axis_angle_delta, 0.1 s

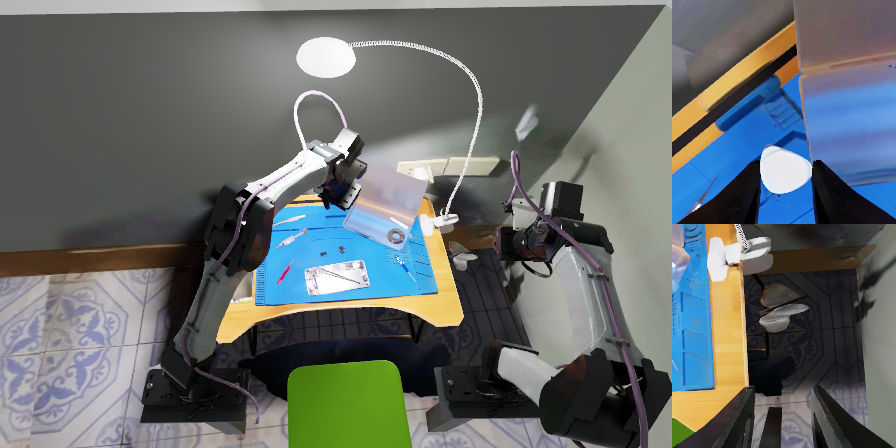R 252 -348 176, 49 1 -87, 1 -100 -1, 31. L 443 -4 81, 29 -20 -94, -55 -83 0, 28. Camera -179 45 891, 56 -3 -83, -2 -100 3

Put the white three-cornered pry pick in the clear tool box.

right rotation: -0.11 0.34 -0.93 0.1; gripper: 3.1
left position: 0.4 -4.5 1.1; rotation: -0.32 -0.43 -0.84 7.6; gripper: 2.4
